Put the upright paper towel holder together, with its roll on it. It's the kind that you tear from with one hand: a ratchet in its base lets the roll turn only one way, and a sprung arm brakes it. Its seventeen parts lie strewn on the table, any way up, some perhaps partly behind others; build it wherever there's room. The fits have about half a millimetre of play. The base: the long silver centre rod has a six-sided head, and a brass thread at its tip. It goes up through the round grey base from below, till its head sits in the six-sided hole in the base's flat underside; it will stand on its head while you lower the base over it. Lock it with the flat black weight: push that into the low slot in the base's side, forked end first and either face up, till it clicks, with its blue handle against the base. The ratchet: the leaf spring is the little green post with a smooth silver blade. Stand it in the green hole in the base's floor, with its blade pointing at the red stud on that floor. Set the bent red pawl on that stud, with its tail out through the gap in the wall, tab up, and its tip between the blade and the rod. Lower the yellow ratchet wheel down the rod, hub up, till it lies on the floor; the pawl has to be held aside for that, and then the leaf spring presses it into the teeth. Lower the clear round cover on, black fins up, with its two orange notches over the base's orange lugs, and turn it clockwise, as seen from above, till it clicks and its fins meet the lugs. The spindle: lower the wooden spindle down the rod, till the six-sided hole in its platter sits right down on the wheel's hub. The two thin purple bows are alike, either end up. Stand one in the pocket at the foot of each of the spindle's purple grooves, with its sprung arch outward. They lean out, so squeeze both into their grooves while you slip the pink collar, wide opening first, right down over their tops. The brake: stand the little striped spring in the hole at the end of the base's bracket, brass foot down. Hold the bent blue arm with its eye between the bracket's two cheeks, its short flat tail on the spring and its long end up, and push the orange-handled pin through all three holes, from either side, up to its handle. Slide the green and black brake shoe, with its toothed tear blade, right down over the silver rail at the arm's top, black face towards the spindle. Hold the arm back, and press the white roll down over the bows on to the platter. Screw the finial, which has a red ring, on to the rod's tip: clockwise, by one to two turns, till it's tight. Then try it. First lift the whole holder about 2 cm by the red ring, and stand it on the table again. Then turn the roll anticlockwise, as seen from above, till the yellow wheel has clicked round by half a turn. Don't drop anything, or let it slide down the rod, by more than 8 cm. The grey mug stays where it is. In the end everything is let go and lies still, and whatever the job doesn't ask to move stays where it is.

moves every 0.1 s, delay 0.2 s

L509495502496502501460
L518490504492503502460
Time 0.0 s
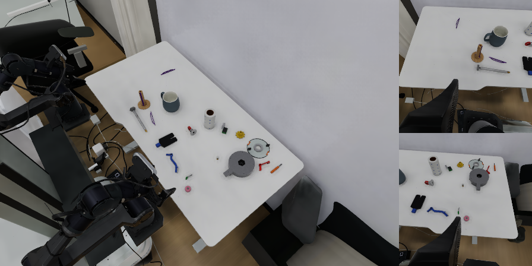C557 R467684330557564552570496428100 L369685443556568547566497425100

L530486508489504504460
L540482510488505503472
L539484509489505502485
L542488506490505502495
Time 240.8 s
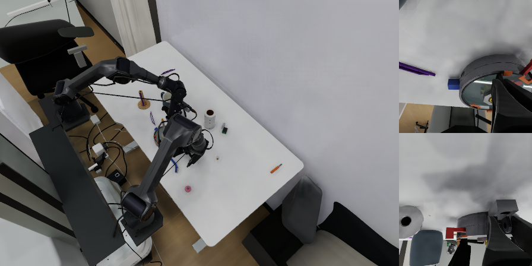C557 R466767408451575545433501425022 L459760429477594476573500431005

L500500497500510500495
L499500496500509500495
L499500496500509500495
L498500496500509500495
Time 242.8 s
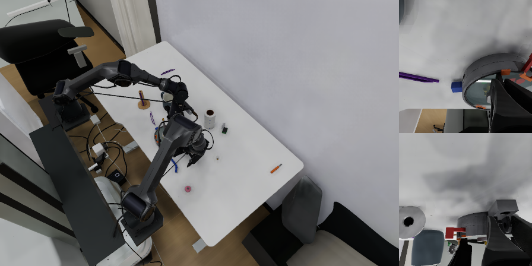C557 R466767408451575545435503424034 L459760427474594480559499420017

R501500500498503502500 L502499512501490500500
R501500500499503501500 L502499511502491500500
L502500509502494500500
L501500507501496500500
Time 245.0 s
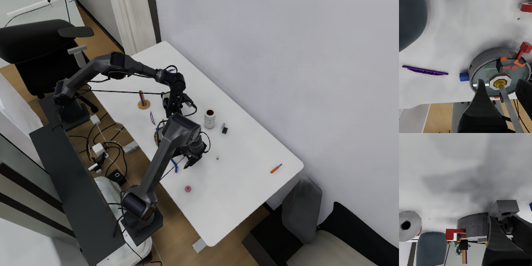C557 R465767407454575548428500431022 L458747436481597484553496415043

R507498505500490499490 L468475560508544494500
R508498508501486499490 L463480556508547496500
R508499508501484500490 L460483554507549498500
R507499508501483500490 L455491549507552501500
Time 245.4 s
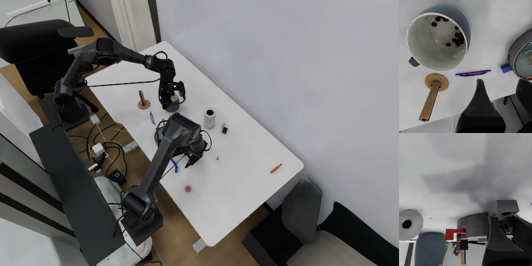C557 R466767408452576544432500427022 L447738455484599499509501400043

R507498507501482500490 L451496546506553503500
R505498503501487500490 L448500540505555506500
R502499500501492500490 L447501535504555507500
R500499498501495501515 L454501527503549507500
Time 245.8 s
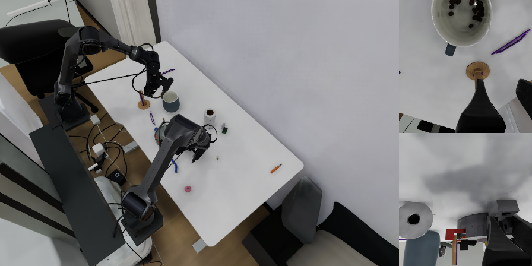C557 R468767411446576537444500417022 L430736469485598513453504412043

R500499498501496501515 L462501520502541506500
R500499498501497501513 L478501513501525503500
L491500507501513501500
L499500504501505500500
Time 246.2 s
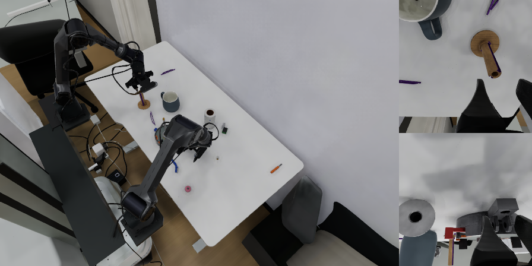C557 R468767411445575536446500416036 L416736476486597521418500443043

L500499503
L499500502
L499500502
hold
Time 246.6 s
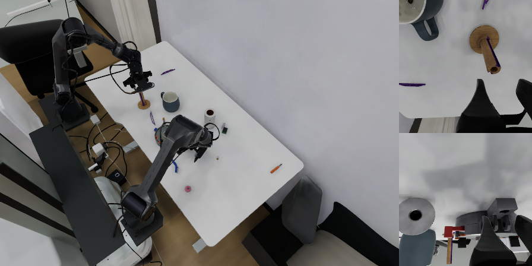C557 R468767411444575535447501415036 L416736477487597522416501446043

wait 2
L500503500500491500500
L500506500499481500500
L501510500499467500500
L501514499498458501500
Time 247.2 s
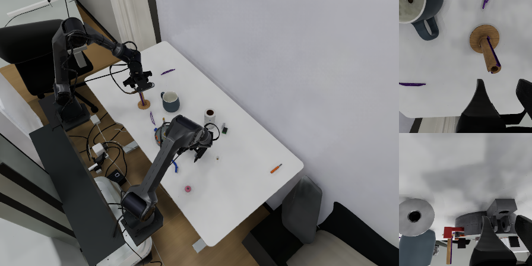C557 R468767411444575535447500415036 L417736477487597522418503443043

L499517498498451502500
L499518497498449502500
L499519496498450501500
L499519496497452501500
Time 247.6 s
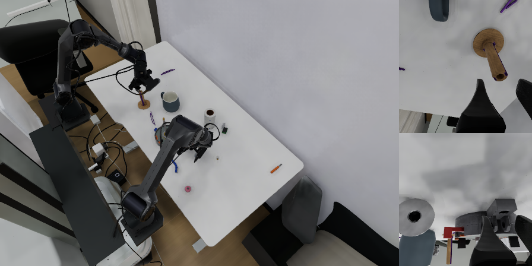C557 R468767411444575535447500415036 L418741477480597514453503412043

L497521497497462501500
L496522497498471502500
L495521497499484502500
L497519498499491501500
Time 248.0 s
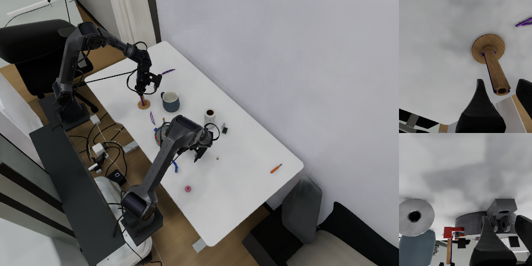C557 R468767411444575535447500415036 L417747476476597503494502400043

L500514499499496500500
L500509499
L500506498
L499505498
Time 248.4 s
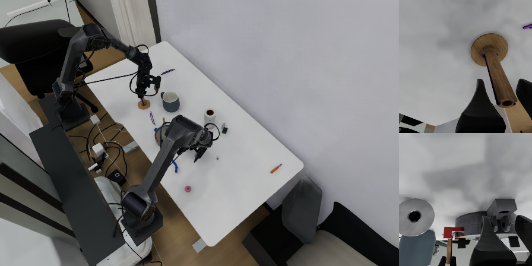C557 R468767411444575535447500415036 L416750476475597502499502400043

L499504498
L499505498
L500504498
L500502499
hold
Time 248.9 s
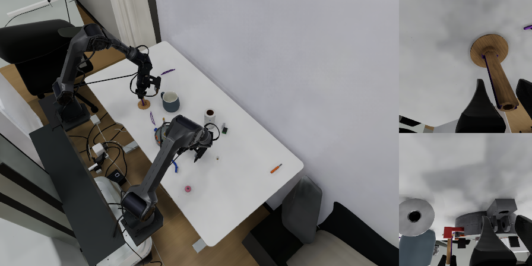C557 R468767411444575535447500415036 L416751476474597501500501400043

hold
hold
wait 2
L501500500500500500460
L501500500500500500460
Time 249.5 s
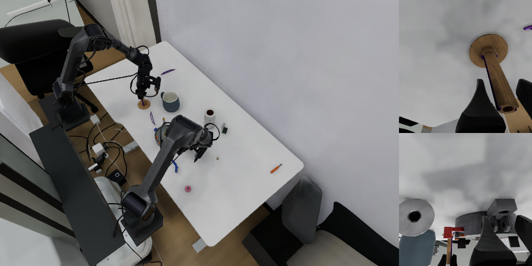C557 R468767411444575535447500415036 L416752476474597500501501400043

L500500500500500500470
L500500500500500500481
L500500500500500500481
L500500500500500500481
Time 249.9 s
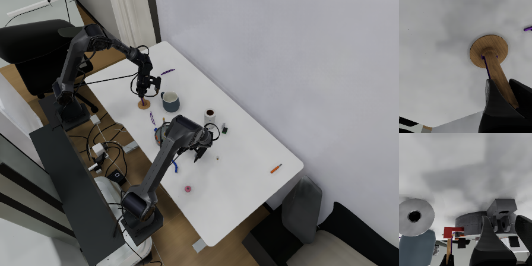C557 R468767411444575535447500415036 L416752476475597500501501400020

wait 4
R504496498 L501492499
R507491495 L502484498500502500490
R512483490501498500500 L508470497500507499490
R515474486503496499500 L514457496501512498490
R511468475510488498500 L524446492502520497490
R505465466516480496500 L530441487502526496490
R495463458527470493500 L533441481502532496490
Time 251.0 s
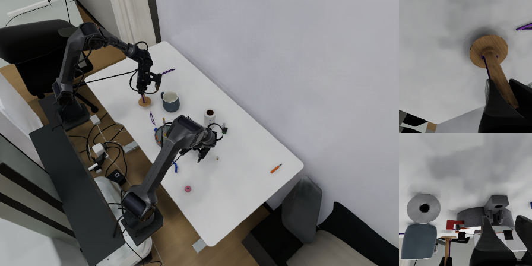C557 R473761407444574536450504413036 L420742476477597503493502400020

R487462454534464491500 L534443477502536497490
R481462454540462490500 L536450470502541498490
R479461456543463490500 L537455464503545499490
R480465464539470491500 L536458458503548499490
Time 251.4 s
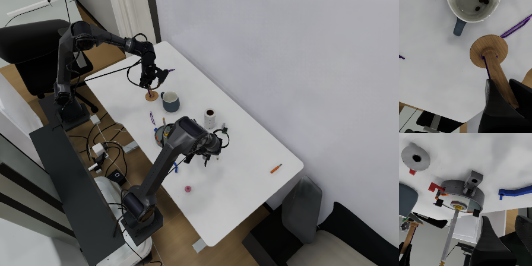C557 R471749393436567538484537408036 L433725469485598511459504409020

R483469472534476492500 L534459455504550499490
R488480484521485495500 L531459452505550500490
R493489493511493497500 L528459451505549500490
R496494498504497499500 L523462448506549500490
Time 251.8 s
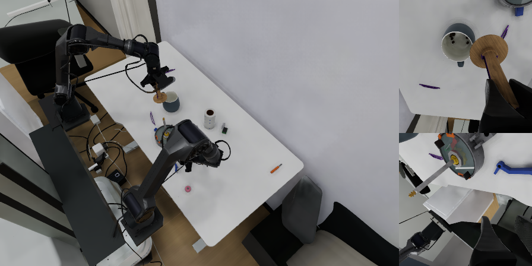C557 R466739383429557542513569429036 L446714455496598518418507443020

R497496499 L518465447506548501490
R498497499 L511479445506549502490
R498497499 L506490444506550504490
R498497499 L500501452506544505490
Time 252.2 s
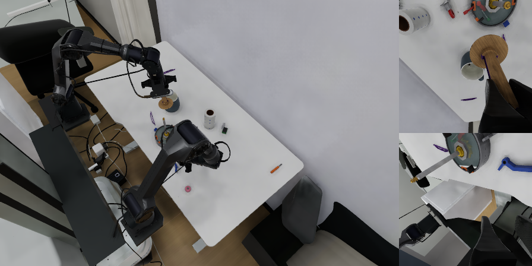C557 R466739382429557542515570431036 L454705437506597522401508492020

R498498499 L497507459506538505490
L497507477505524503490
L498504490503513502490
L499502498502506501490
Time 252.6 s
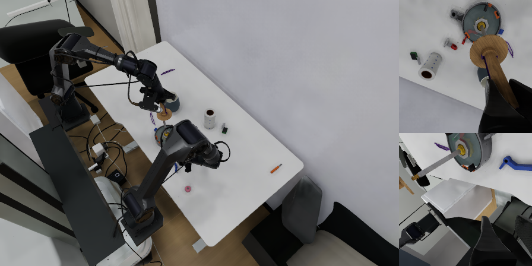C557 R465738382428556542515571431036 L454706423510597522406502534020

L499501501502503501490
L499501501502503500490
L499501501502503500490
hold
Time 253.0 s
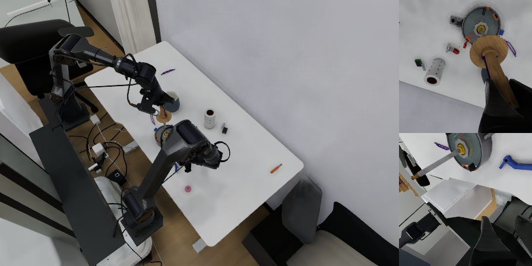C557 R465738382428556542515571431036 L454706423510597522407502536020

hold
hold
hold
hold
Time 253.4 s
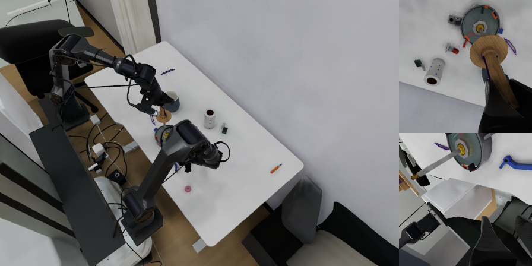C557 R465738382428556542515571431036 L454707423511597523408501538020

hold
L499502499
L499505499
L499505499
L499505500
L499506499
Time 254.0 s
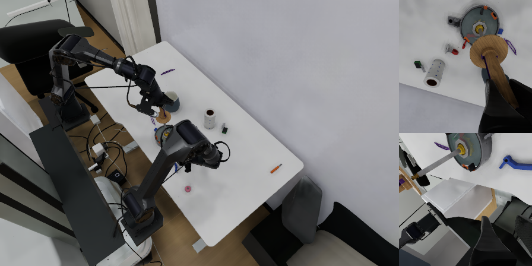C557 R465738382428556542515571431036 L453708423511597524408500540020

L499505499
L500503499
hold
hold
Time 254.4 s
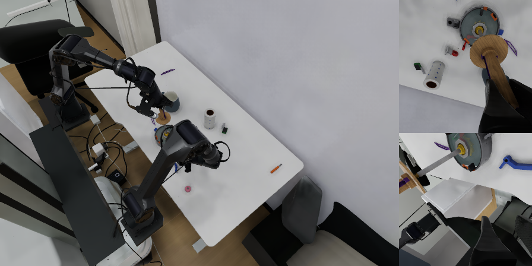C557 R465738382428556542515571431036 L453709422511597523408501540020

hold
hold
L500501501500500500490
hold
L499502501
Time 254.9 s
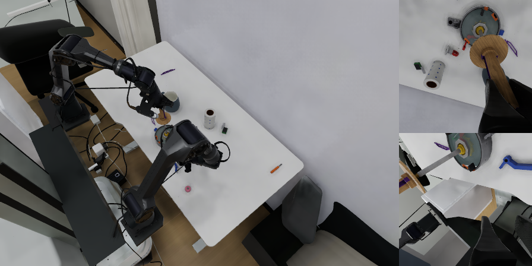C557 R465738382428556542515571431036 L453710422511597523408501540020

L500503501
L500503501
L500503501
L500504501
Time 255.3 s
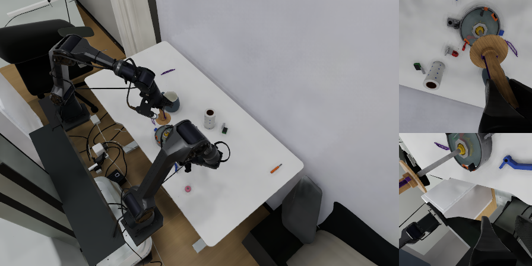C557 R465738382428556542515571431036 L453710422511597523408501540020

L500505501
L500505501
L500505501
L500505501
